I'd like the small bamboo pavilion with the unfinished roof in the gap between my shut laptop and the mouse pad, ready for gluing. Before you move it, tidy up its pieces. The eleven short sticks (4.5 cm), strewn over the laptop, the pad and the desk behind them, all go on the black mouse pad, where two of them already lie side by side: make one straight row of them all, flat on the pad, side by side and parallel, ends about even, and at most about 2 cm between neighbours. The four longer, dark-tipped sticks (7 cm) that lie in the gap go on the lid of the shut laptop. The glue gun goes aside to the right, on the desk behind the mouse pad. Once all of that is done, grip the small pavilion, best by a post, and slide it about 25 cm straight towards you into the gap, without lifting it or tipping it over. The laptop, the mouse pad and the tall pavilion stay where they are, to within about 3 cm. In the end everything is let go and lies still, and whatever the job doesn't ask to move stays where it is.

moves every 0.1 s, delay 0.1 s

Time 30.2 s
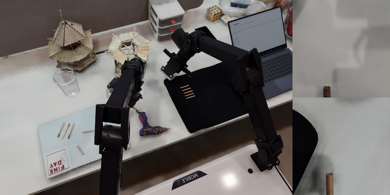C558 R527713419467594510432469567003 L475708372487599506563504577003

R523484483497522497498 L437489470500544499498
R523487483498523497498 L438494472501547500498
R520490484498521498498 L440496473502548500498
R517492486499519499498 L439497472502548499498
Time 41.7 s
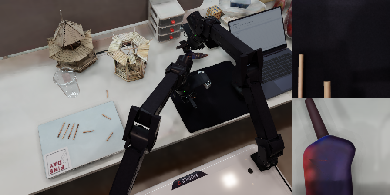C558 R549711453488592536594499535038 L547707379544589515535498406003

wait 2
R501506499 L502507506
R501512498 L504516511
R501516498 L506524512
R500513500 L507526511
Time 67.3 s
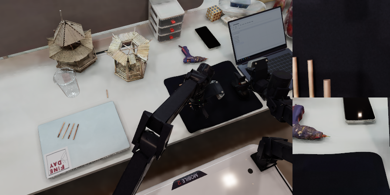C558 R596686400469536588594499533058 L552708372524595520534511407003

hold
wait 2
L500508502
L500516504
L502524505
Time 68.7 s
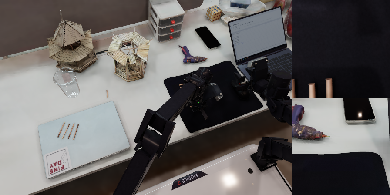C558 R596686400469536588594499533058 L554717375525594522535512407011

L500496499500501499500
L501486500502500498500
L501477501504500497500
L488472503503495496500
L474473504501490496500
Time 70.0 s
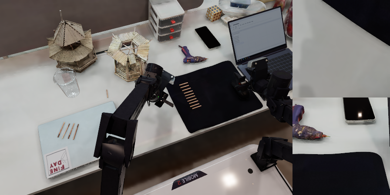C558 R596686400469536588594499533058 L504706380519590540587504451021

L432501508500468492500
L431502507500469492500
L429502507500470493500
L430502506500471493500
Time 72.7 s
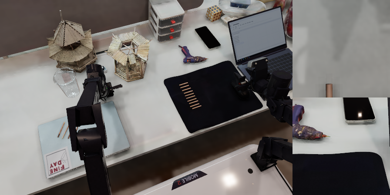C558 R596686400469536588594499533058 L452718395501588548597488519007

L501504499
L502497497
L502490494
L515479485499506501498
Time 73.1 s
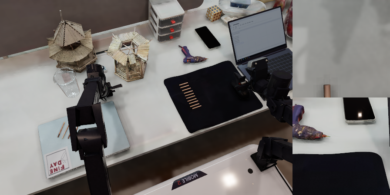C558 R596686400469536588594499533058 L453718395501588547597488520003

L526467479501512502498
L546467475503520502498
L560476471502525502498
L568487469501529502498
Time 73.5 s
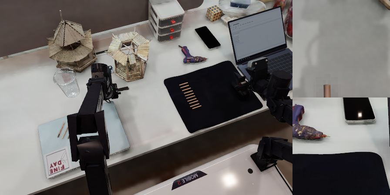C558 R596686400469536588594499533058 L467708385509588546599490500003

L568490470502531503498
L567493472503532503498
L568494475503532503498
L571495480503533502499
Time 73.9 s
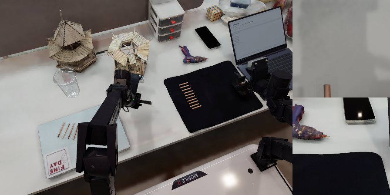C558 R596686400469536588594499533058 L494706374524588541592492461003

L571496482503533502498
L572497487503532502498
L573500490502531503498
L573502494501530503499
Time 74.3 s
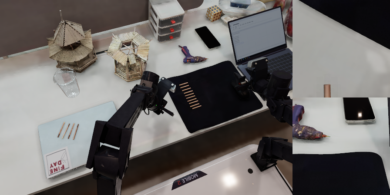C558 R596686400469536588594499533058 L517705368536588532573496431003

L573502497501530502498
L565503499501525502498
L558503499501521501499
L540502499500514501498
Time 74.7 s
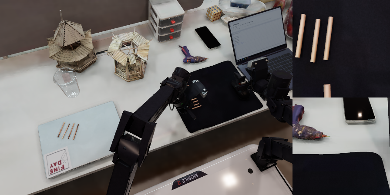C558 R596686400469536588594499533058 L547707368543588519542499409003

L526500499500509501498
L510499499500505500498
L504498499
L501498499
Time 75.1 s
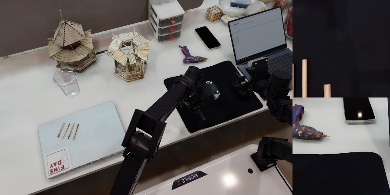C558 R596686400469536588594499533058 L553708368544589516536499407003

hold
hold
L501498500
hold
hold
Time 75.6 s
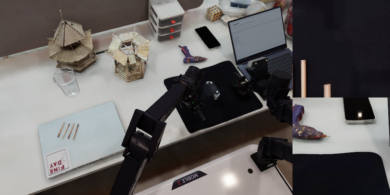C558 R596686400469536588594499533058 L553707368544588515535499406003

hold
L502508503
L503516507
L505522509
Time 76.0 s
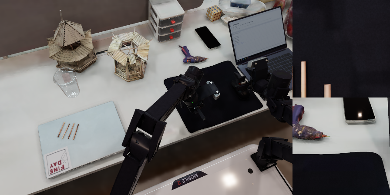C558 R596686400469536588594499533058 L553710368544589514534498406003

L506523511
L507516508
L507510506
L505503504501499500514
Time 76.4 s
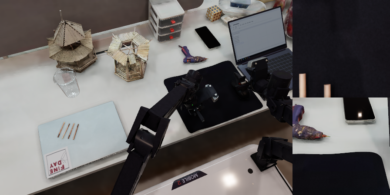C558 R596686400469536588594499533058 L554717370544589514535498406003

L503501502501499500508
L502501501501499500505
L501502502
L501496502
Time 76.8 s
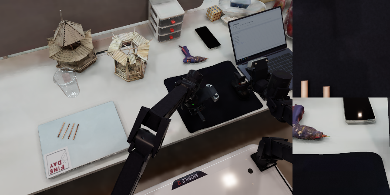C558 R596686400469536588594499533058 L555718371544589514535498406011

L501491503503500499500
L502482504504500498500
L502472505506499497500
L488465499506495497505
L473464492506491497505
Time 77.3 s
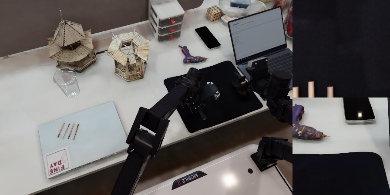C558 R596686400469536588594499533058 L555712371546587518535500406012

L451471485506485497513
L436478482508481496510
L430482480509477496517
L431483481510476495512
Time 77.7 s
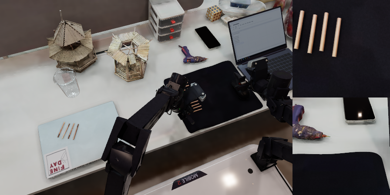C558 R596686400469536588594499533058 L536703363544584531551504414027

L431484481511475495519
L430485481511475495513
L430486480510474495519
L429486479510473495513
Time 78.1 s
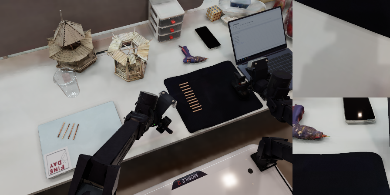C558 R596686400469536588594499533058 L506698353534576555578510438052

L428487478510473495510
L428488477510473495500
L429488477509474495500
L429489476509474495500
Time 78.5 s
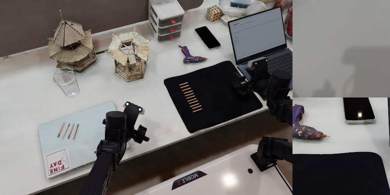C558 R596686400469536588594499533058 L482694345518568571593510466062

L430490474508476495500
L430491472507477495500
L431491472507479495500
L432492472507480496500
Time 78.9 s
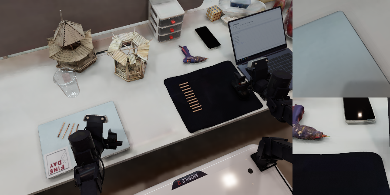C558 R596686400469536588594499533058 L453689336496559580600506500062

L439493475506484497500
L445492478505487498500
L461492486504492499500
L475492492504496500500
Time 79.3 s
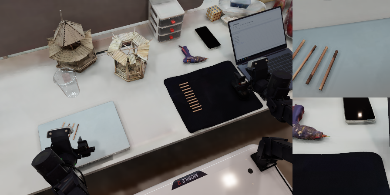C558 R596686400469536588594499533058 L430687326481555581597499524062

L489495497
L495496500
L499496502
L499497502
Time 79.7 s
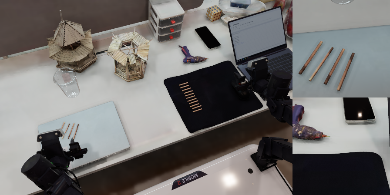C558 R596686400469536588594499533058 L426686325479554582597498526062

L499497501
L498497501
L499498501
L499498501
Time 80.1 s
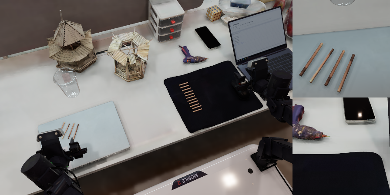C558 R596686400469536588594499533058 L426686325479553582597498526062

hold
hold
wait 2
R493501499
R486502498
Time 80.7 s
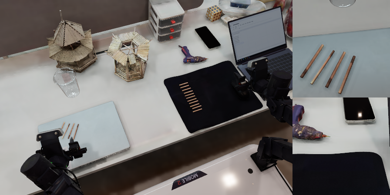C558 R595687400469536588594499533058 L426686325479553582597498526062

R468503497502500501500
R455503496504502501500
R442504495506503502492
R437503496508505502492
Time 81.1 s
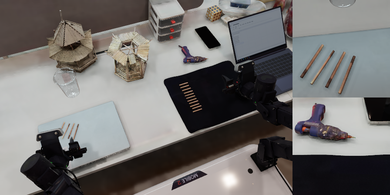C558 R577690398467535588593497536055 L426686325479553582597498526062

R433502495509506503487
R433499496510506504491
R433497497511506505491
R432498496511506505495
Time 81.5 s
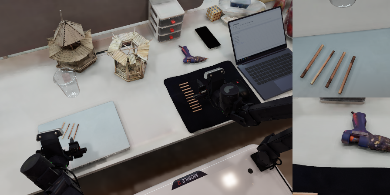C558 R553693395468528591594494535042 L426686325479553582597498526062

R432500496510506505500
R432502495509505505500
R433506497508504504500
R432508498508504502500
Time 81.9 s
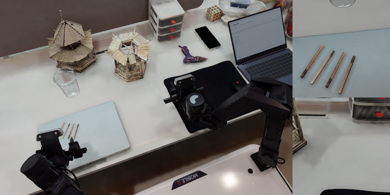C558 R521696394471514595595495530039 L426686325479553582597498526062

R440510501507503501500
R447512502506503501500
R466510504504503501500
R478507503
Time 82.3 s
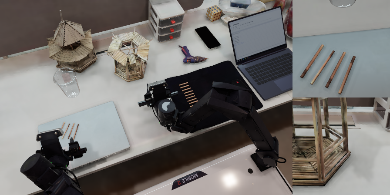C558 R500701395473507596596494528039 L426686325479553582597498526062

R492501502
R498499500
hold
hold
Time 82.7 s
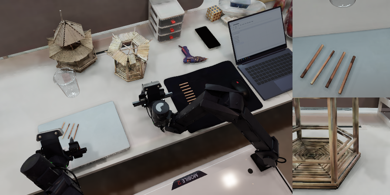C558 R498701395474506596596495527039 L426686325479553582597498526062

hold
hold
hold
hold
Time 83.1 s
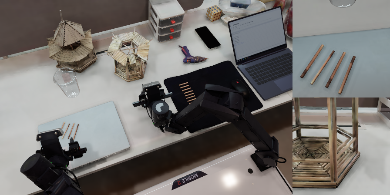C558 R498701395474506596596494526039 L426686325479553582597498526062

R499500503
R498500506
R495500515
R493503521
R490504529
R489504534
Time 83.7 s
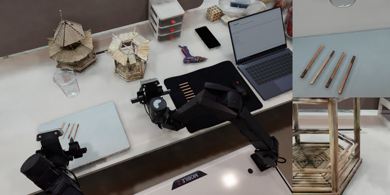C558 R496701402475506597597495525039 L426686325479553582597498526062

R489504537
R488504536
R490504531
R490504525
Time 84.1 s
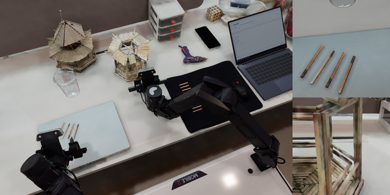C558 R493702416476506597597494524039 L426686325479553582597498526062

R493503518
R495503512
R497502506500499499475
R499502502500499499475
